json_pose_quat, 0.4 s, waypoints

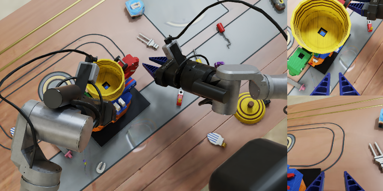R 529 -149 95, 87 25 -43, 16 -96 -23, 30. L 447 70 275, 23 -45 -86, -77 -62 12, 15. Camera 142 183 1201, 26 -21 -94, -63 -78 0
{"right": {"position": [0.529, -0.149, 0.095], "rotation": [0.142, -0.845, -0.006, -0.515], "gripper": 0.030}, "left": {"position": [0.447, 0.070, 0.275], "rotation": [0.161, 0.877, -0.403, 0.206], "gripper": 0.015}}

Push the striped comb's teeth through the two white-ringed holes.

{"right": {"position": [0.553, -0.242, 0.029], "rotation": [0.064, -0.858, -0.114, -0.497]}, "left": {"position": [0.427, 0.144, 0.274], "rotation": [0.188, 0.932, -0.250, 0.182], "gripper": 0.014}}
